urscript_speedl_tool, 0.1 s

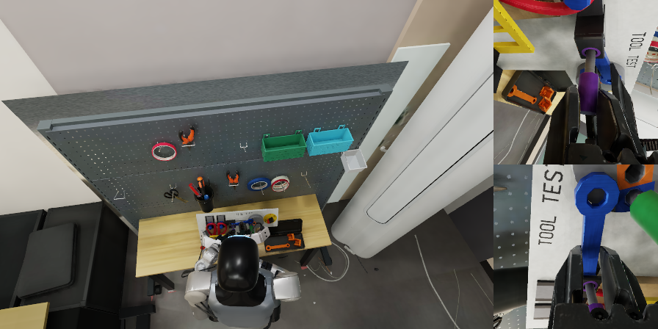R -18 1130 443, -16 51 84, 23 85 -47, 14. L -56 1125 403, 50 49 71, 31 -87 38, 16. Camera 1328, 0 82 57, 100 0 0

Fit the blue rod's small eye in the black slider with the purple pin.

speedl(in_tool([0.000, -0.002, -0.002, 0.02, -0.03, -0.06]), a=5) # right
rq_move(255) # right
speedl(in_tool([0.017, -0.002, 0.023, 0.00, 0.00, 0.00]), a=5) # left
rq_move(255) # left
